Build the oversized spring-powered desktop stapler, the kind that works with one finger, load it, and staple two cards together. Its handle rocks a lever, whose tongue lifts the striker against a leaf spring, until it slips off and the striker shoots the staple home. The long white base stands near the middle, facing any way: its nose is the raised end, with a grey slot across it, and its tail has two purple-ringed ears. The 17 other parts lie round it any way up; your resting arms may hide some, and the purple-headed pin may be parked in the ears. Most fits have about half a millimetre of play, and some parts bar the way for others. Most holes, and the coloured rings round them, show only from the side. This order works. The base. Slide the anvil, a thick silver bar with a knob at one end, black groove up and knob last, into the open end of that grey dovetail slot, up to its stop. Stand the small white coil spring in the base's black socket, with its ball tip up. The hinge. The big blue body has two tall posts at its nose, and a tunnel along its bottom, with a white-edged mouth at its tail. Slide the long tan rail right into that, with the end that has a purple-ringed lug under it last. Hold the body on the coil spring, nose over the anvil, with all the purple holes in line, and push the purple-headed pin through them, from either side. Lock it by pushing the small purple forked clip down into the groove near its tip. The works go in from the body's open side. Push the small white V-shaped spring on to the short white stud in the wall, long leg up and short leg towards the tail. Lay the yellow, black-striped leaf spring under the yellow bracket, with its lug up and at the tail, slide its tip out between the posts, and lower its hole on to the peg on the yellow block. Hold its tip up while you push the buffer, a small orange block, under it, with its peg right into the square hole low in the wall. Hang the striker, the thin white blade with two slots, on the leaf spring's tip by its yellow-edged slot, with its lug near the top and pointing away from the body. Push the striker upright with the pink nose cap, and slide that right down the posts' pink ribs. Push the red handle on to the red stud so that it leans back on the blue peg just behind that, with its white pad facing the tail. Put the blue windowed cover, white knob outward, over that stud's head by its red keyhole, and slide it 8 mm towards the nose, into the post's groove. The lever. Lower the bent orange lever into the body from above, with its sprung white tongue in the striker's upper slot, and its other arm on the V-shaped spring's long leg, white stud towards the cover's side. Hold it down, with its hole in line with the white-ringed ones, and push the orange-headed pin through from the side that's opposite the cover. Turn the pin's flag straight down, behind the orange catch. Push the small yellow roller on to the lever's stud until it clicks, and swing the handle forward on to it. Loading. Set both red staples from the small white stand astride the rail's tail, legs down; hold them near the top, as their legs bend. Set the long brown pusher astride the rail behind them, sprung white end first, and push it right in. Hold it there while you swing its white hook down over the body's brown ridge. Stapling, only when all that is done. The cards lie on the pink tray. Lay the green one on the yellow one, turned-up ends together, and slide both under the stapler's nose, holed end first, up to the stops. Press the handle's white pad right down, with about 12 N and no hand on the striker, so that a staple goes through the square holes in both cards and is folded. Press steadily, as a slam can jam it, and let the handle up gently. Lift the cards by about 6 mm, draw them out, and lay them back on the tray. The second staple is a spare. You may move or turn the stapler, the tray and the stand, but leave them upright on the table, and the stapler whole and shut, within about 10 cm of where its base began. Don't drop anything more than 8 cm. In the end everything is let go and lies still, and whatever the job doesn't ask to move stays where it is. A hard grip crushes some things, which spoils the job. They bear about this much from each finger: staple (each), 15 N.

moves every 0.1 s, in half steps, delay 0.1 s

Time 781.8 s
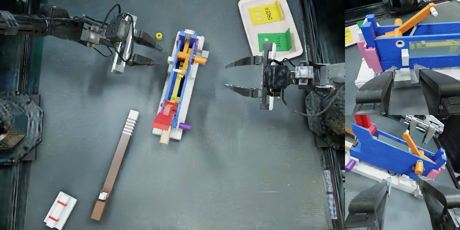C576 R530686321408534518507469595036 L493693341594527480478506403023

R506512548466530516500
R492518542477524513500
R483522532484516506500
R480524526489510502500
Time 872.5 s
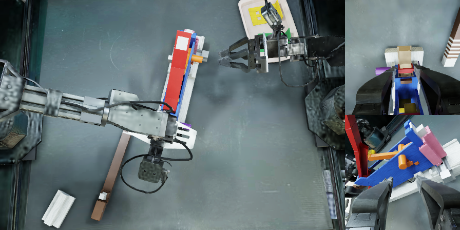C576 R526689329404527501519567572031 L500702286502600506403500522023

hold
L501506499
L500512500
L503510500
L501514501499500501500
L501514501
L501510501
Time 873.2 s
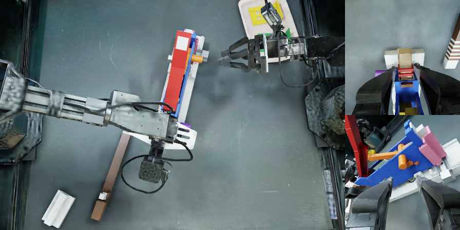C576 R526689329404527501519567572031 L500704286501600506403500523023

L501504499
hold
hold
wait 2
L501500499499500499523
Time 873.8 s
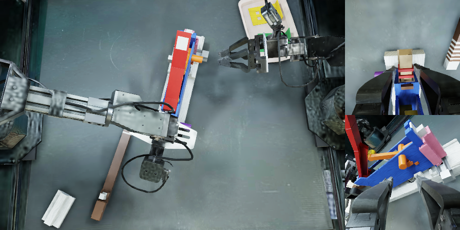C576 R526689329404527501519567572031 L500705286501600506403500523023

L501500499499500499523
L500502500500500500514
hold
L497478497
